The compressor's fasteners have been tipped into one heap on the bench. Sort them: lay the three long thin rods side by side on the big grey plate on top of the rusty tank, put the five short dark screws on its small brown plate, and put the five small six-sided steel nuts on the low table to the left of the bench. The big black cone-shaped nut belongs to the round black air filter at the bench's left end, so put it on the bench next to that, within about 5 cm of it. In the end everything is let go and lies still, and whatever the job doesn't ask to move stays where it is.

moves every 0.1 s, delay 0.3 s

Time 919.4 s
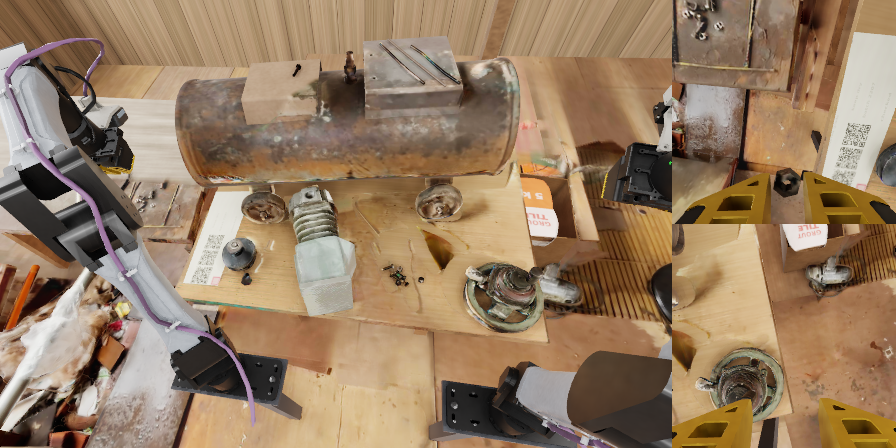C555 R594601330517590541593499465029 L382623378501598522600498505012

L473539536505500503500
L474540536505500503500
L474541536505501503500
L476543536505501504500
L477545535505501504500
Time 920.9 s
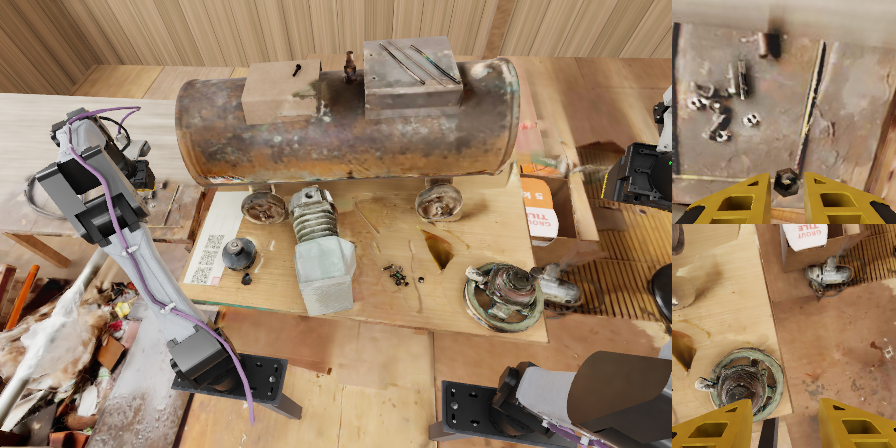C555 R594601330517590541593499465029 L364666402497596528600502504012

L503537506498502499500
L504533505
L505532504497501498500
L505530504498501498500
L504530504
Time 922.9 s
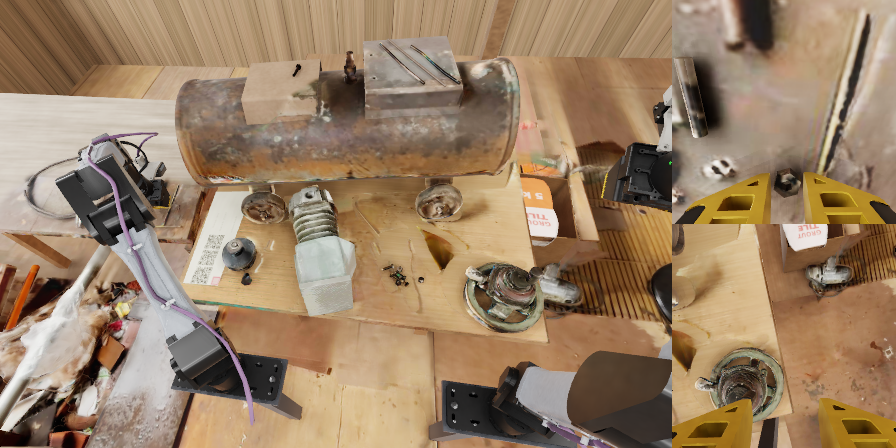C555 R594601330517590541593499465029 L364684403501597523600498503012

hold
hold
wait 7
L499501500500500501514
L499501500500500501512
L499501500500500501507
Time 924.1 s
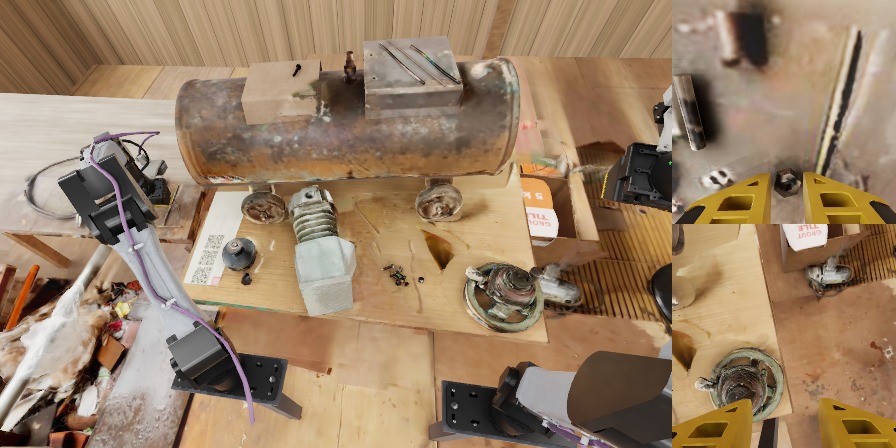C555 R594601330517590541593499465029 L364684404500597524600499503012

L497501499
L497501499
L497502499
L496497500501500502500
L496492501
L495482503503499503500
L494473505505499504500
L496460496504498504500
L499448488504496503500
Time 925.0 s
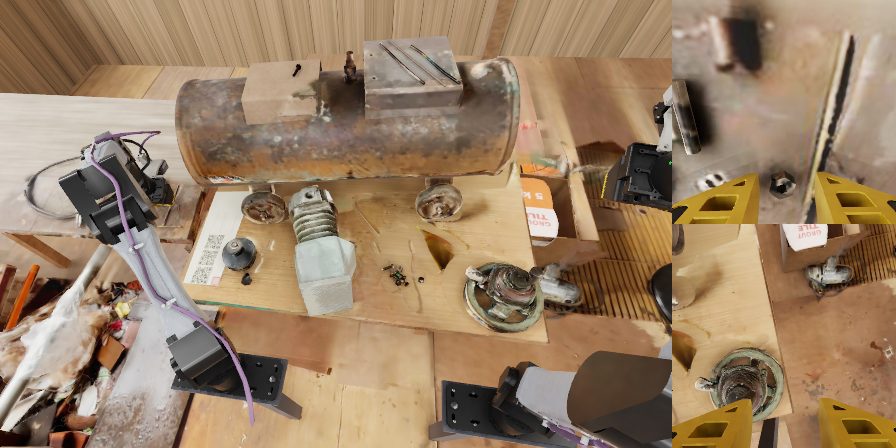C555 R594601330517590541593499465029 L364684405500597525600499502023

L505432473503493502500
L507417465505490503500
L501426473505490504500
L502430468505488504500
L506440459503487502500
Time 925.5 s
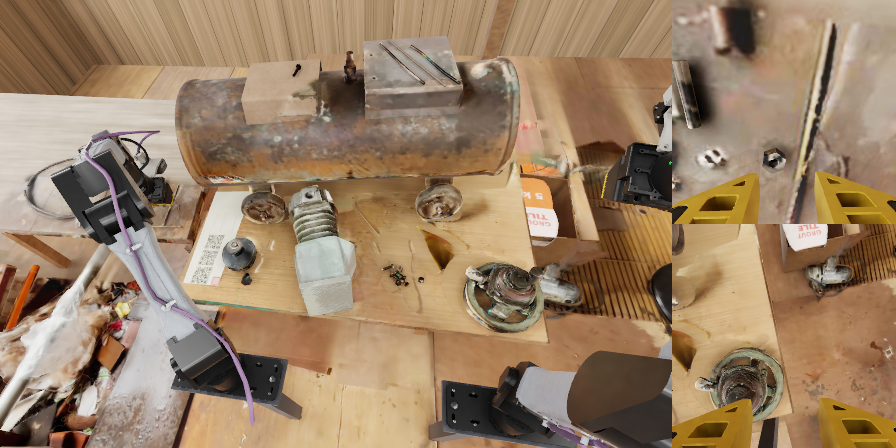C555 R594601330517590541593499465029 L367679402500597525600499504023

L515450448500487499500
L515449451501487500500
L515450455502488501500
L519455456502488501500
L520460455501489501500
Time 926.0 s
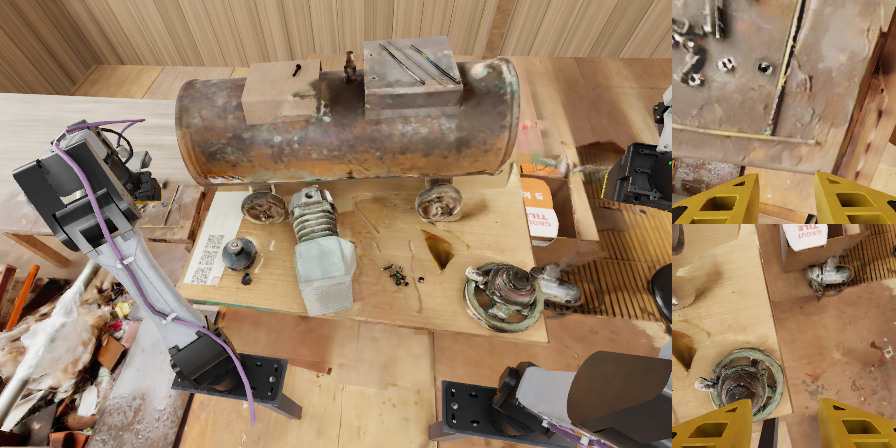C555 R594601330517590541593499465029 L371662389496596529599500514023

L520463455501489501500
L522465455501489501500
L525468454501488500500
L527471454501488500500
L530474455501489500500
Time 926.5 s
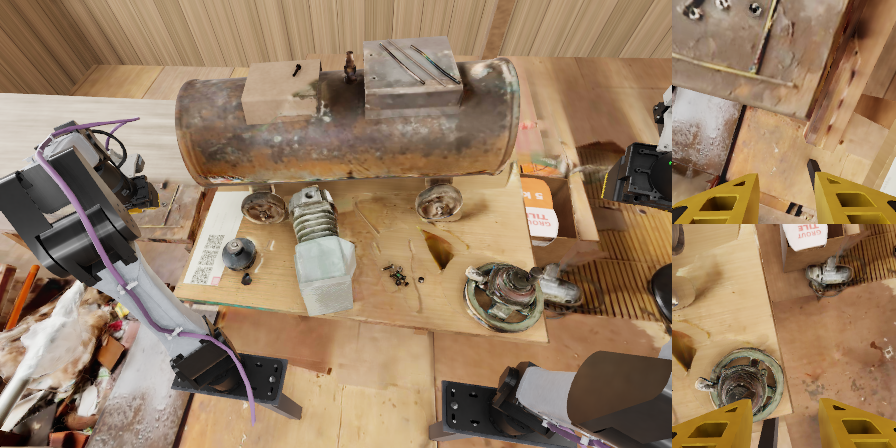C555 R594601330517590541593499465029 L379652375494595529597499524023

L533477456500490499500
L536479457500491499500
L540480460499492498500
L545482462498494498500
L546483463498494497500
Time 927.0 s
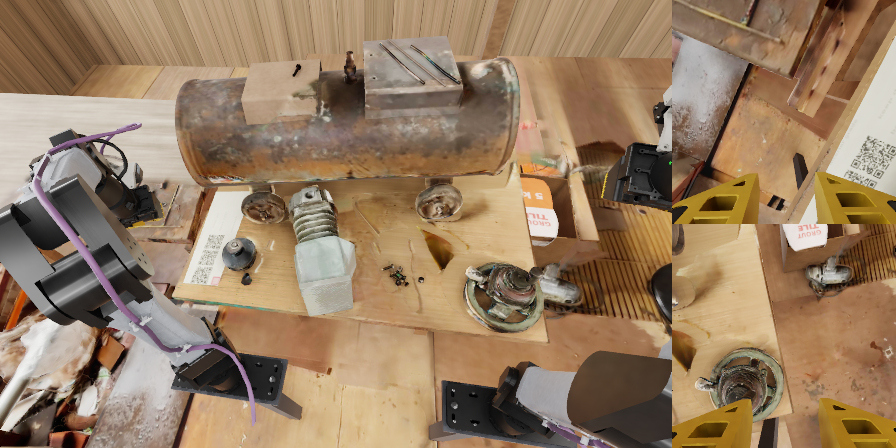C555 R594601330517590541593499465029 L388645362491594532594498534023

L547484465497496497500
L547484467497497496500
L548484469497498496500
L548484472496500496500
L547483474495501497500
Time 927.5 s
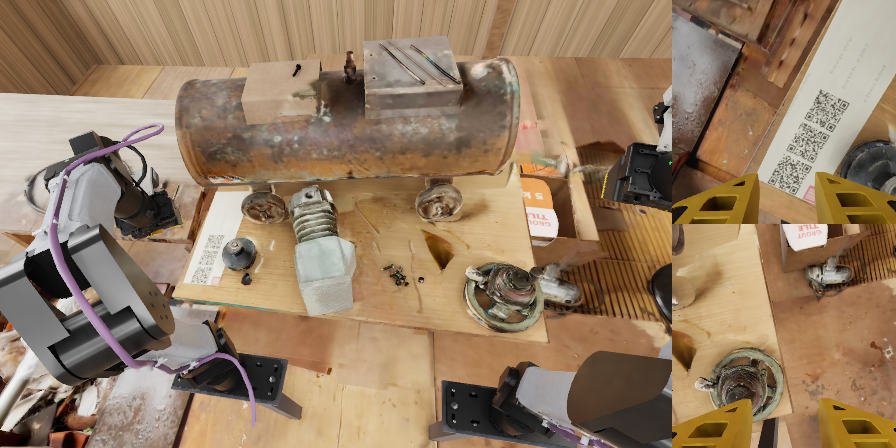C555 R594601330517590541593499465029 L402640355492594533593495536023

L546482476495502497500
L543479478495503498500
L541473482496504498500
L539469484498505499500
L538471485497506499500
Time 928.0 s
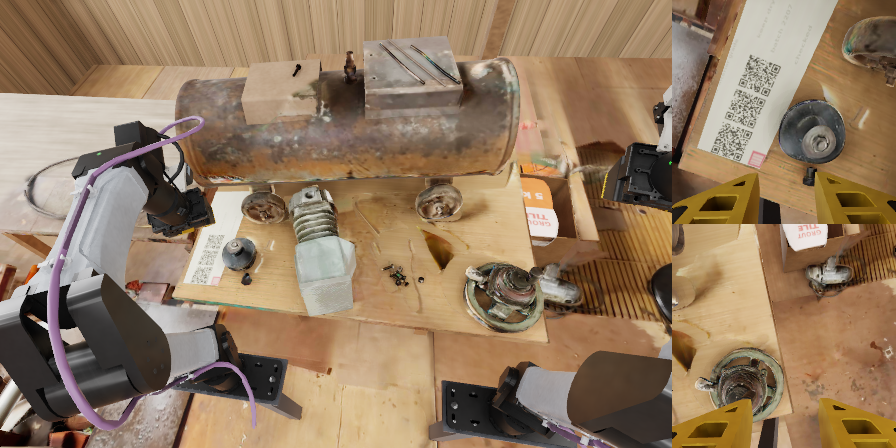C555 R594601330517590541593499465029 L423636351500595531596491527023

L538475484496506500500
L537478483495506500500
L537481483494506501500
L535482483494506501500
L534483484494506502500
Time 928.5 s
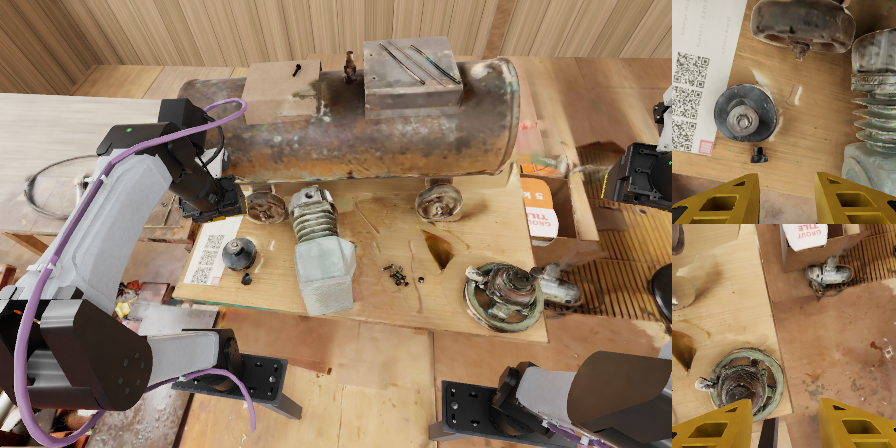C555 R594601330517590541593499465029 L442628352507595530599489512023

L534484483495506502500
L534486483495506502500
L533487482496505503500
L531489483496505503500
L531491483496504503500
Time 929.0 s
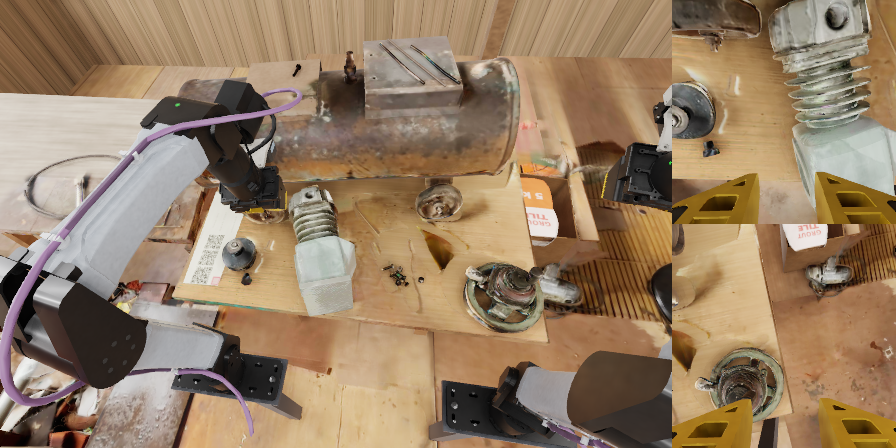C555 R594601330517590541593499465029 L462624351513596524599488496023

L530492484496504503500
L530494484497503504500
L529496484498502504500
L529497485498502504500
L528499487499501503500
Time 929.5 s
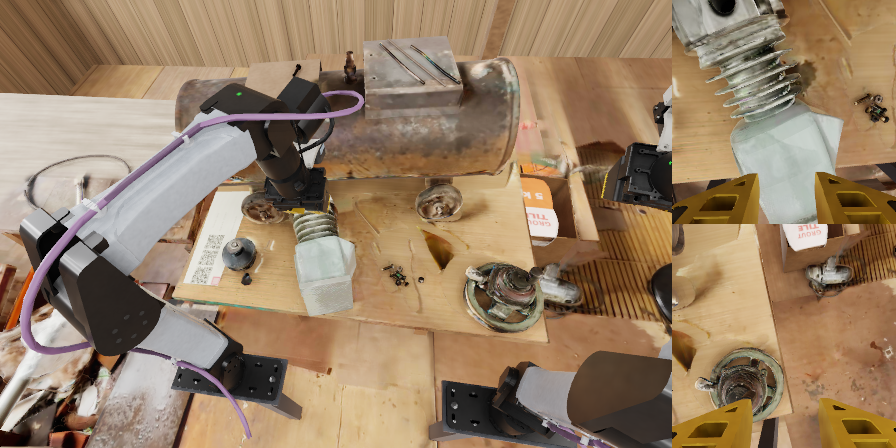C555 R594601330517590541593499465029 L481624348516597517598487483023

L529500489499500503500
L529501489500500503500
L531503491
L531504493502499501500
L531505494
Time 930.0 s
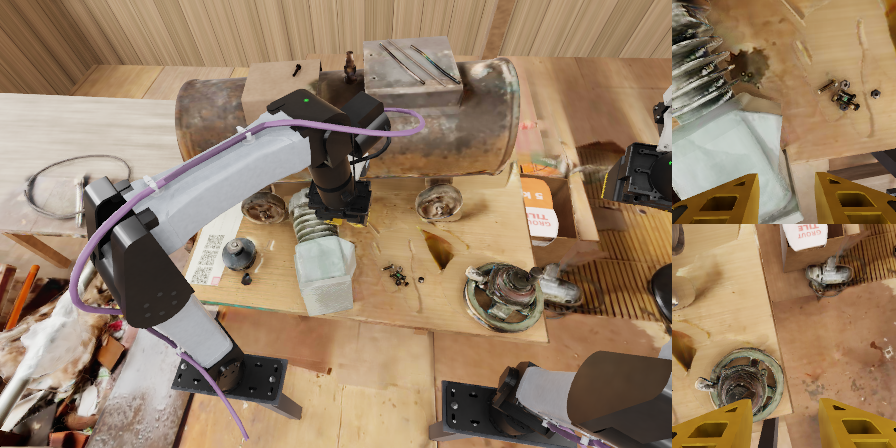C555 R594601330517590541593499465029 L498629343513598511596490475023

L531507496502497500500
L531509496502497500500
L531510496502497500500
L530512496503496500500
L530513496503496500500
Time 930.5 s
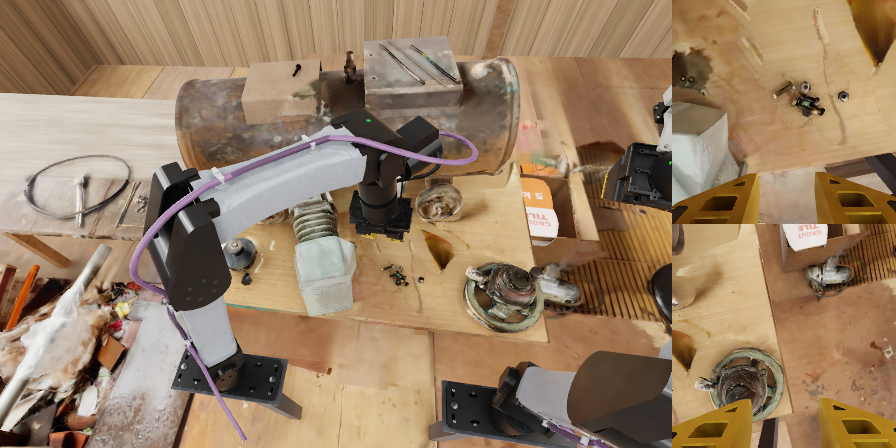C555 R594601330517590541593499465029 L512636339512599509596491472023

L529513496503496500500
L527515497503495500500
L522514497503495499500
L517511498503495499500
L513507500503496499500
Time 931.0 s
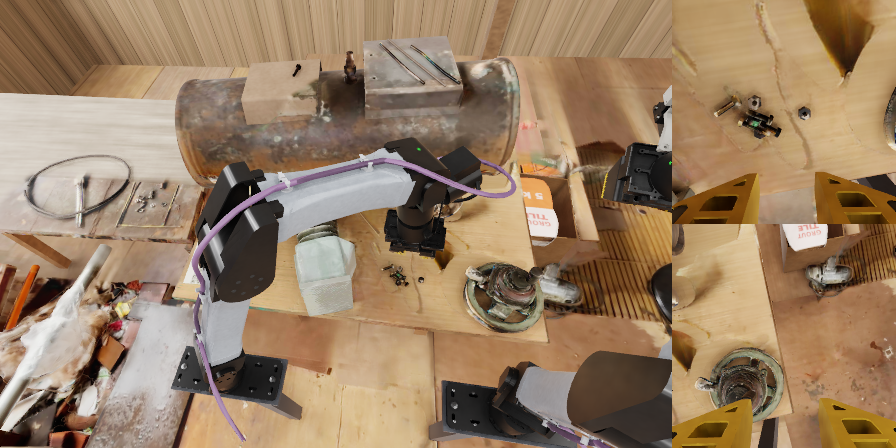C555 R594601330517590541593499465029 L527648336511599508596492472023

L509503501503496500500
L504502502503497501500
L501500502503497501500
L499498502503497500500
L496499502503497501500
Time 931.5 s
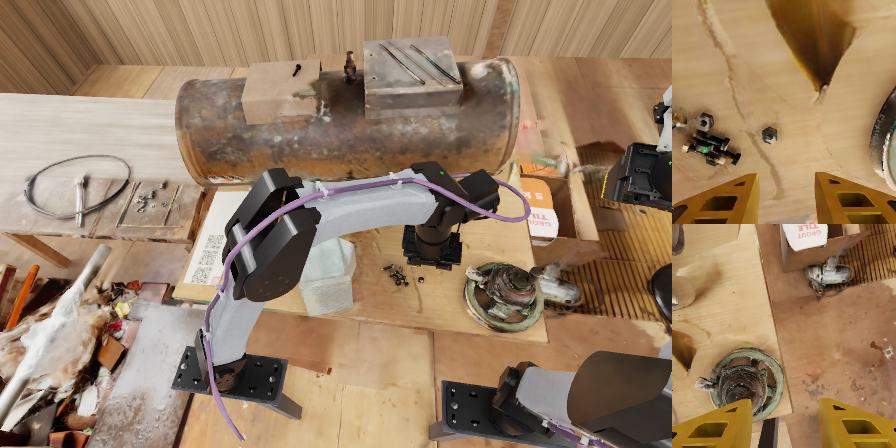C555 R594601330517590541593499465029 L535657334511599508596491474023

L494502501503498502500
L491505499502498503500
L489507498501498504500
L490505498501498504500
L490502499501498504500
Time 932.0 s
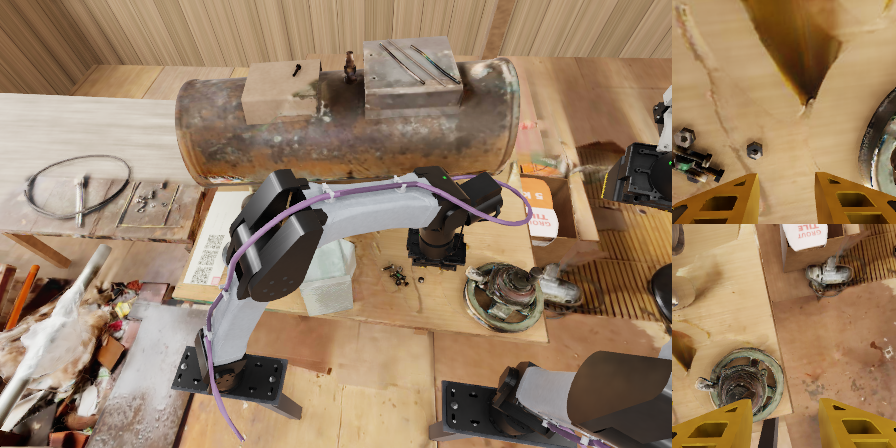C555 R594601330517590541593499465029 L537659335515598510596488475023

L490500499501498504500
L489499498501499504500
L488499498501499505500
L488499498501499505500
L489498498501499504500
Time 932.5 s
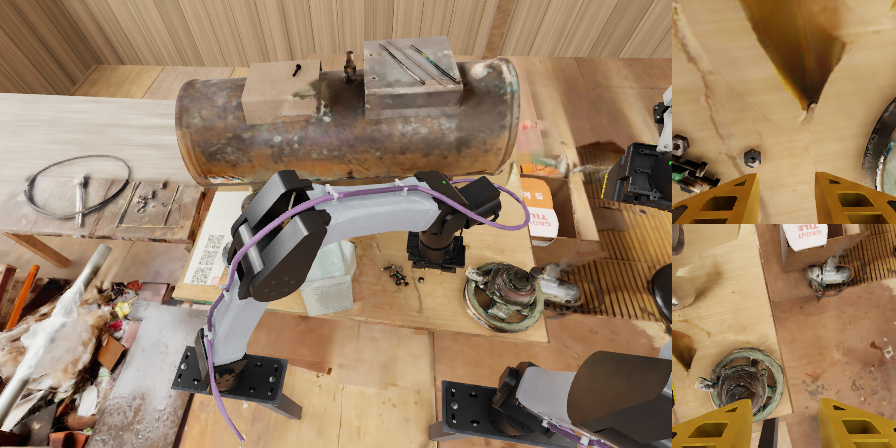C555 R594601330517590541593499465029 L538661335515598510596488475023

L491497498500499503500
L492496498
L495494498
L497494499
L498494499
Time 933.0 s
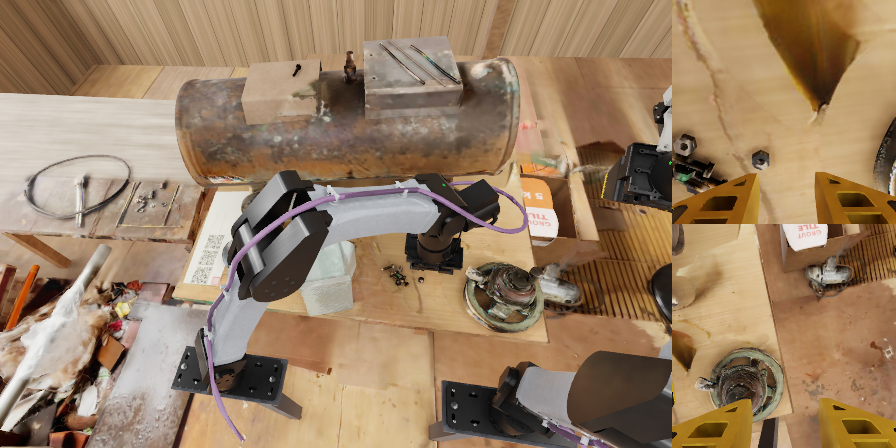C555 R594601330517590541593499465029 L536662335512599511597491476023

L500494500
L501494500
L501494501
L502494501
L502494501
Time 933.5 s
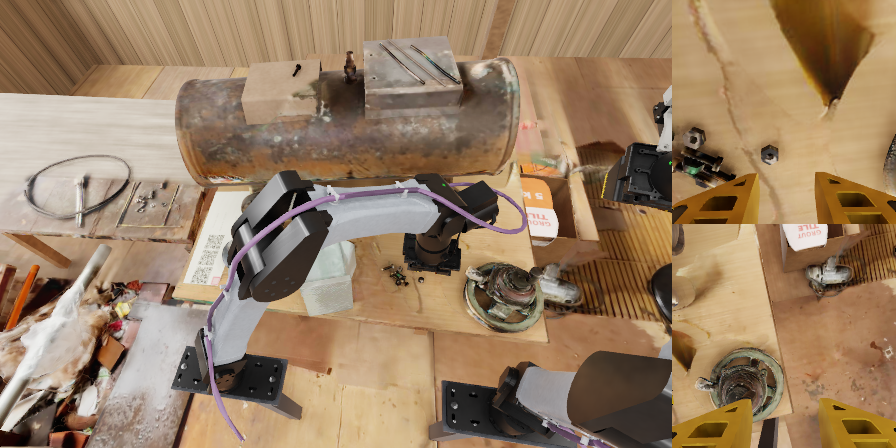C555 R594601330517590541593499465029 L535662335510599510597493476023

L501496501
L501498500
L501499500
hold
hold
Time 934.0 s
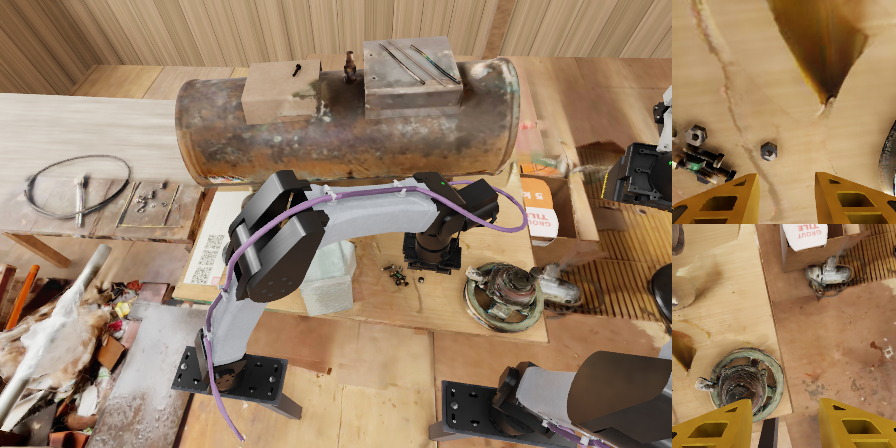C555 R594601330517590541593499465029 L535661335511599511597492476023

L498510499499500502500
L497517499498500504500
L495522498498500505500
L494527498497500506500
L494527498497500507500
L494529498497500507500
L494532498497500508500
L494533498497500508500
L494531498497500508500
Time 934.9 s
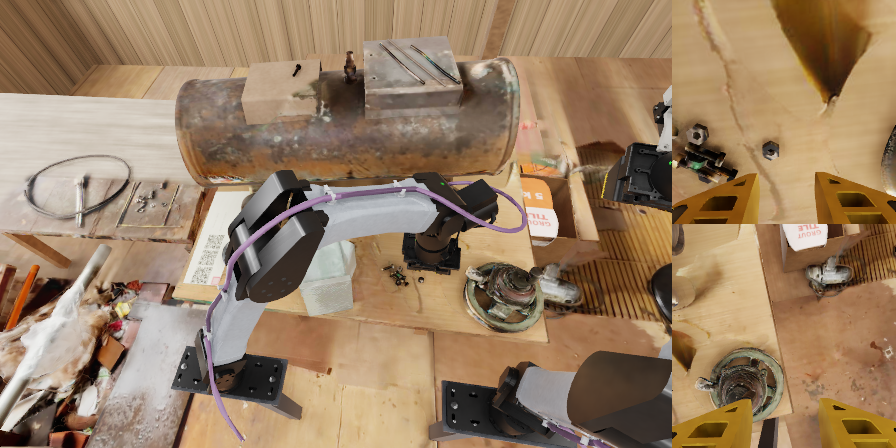C555 R594601330517590541593499465029 L535661335510599511597492476023

L494529498497500507500
L494528498497500507500
L494527498497500506500
L494528498497500507500
L494526498497500506500
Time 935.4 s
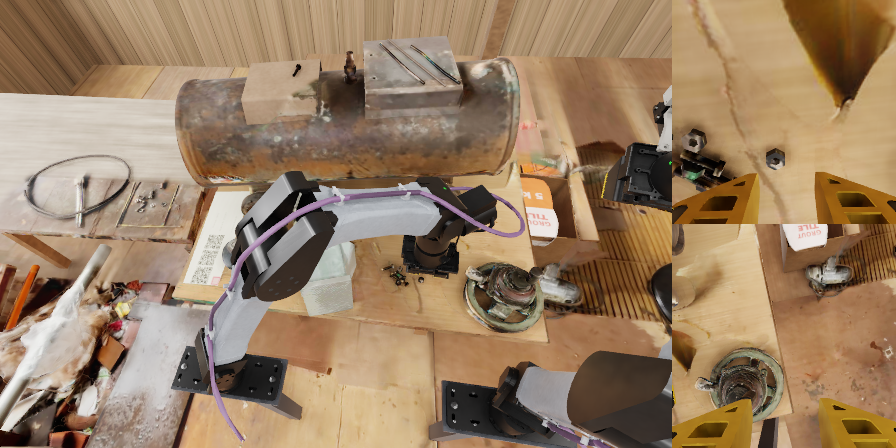C555 R594601330517590541593499465029 L534665334507599509597495476023

L494526498497500506500
L495524498498500506500
L495524498498500506500
L495524498498500506500
L495524498498500506500
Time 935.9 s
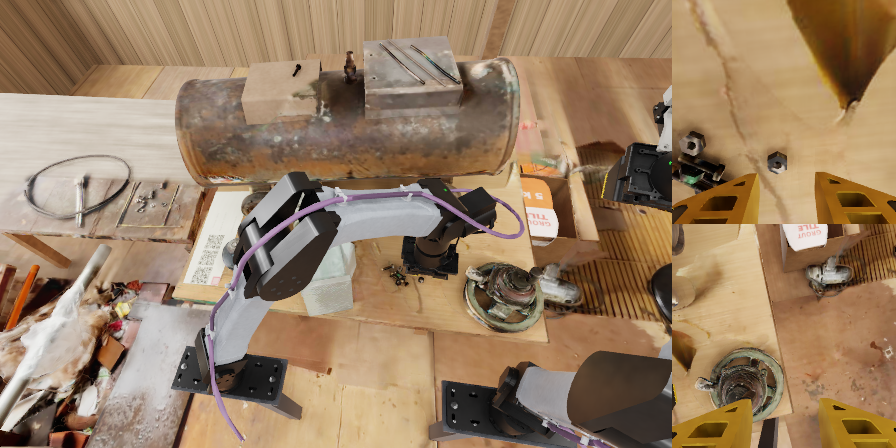C555 R594601330517590541593499465029 L534666334506599509597496476023

L495520498498500505500
L498511499
L500503500
hold
hold
L500501501500500500495
